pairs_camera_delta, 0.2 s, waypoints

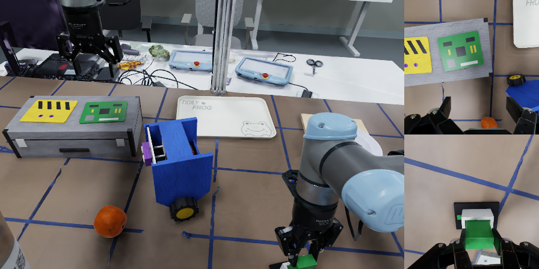R 217 266 568, 1 90 44, 98 -11 19, 45. L -278 -156 693, -4 76 65, 100 7 -2, 88. Camera 642, 4 -76 -65

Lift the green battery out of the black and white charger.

R: position x=+0 y=-12 z=-11 rotation rx=+0.0 ry=+0.0 rz=-0.1 grip=-40 | L: position x=+0 y=+0 z=+0
